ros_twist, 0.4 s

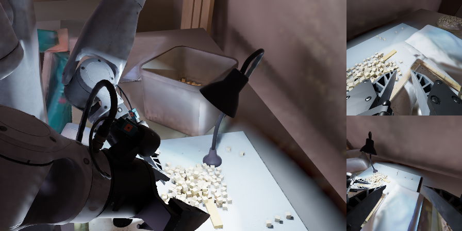R 251 -389 286, 75 34 -57, 40 -92 -1, 82. L 262 -114 75, 47 -54 -70, -75 -67 1, 30. Camera 151 -793 655, 18 84 -51, 98 -21 0

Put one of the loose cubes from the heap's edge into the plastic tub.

right_twist: {linear: {x: 0.000, y: 0.000, z: 0.000}, angular: {x: 0.00, y: 0.00, z: 0.00}}
right_gripper: {position: 0.082}
left_twist: {linear: {x: 0.035, y: 0.042, z: -0.029}, angular: {x: 0.29, y: 0.52, z: 1.15}}
left_gripper: {position: 0.030}
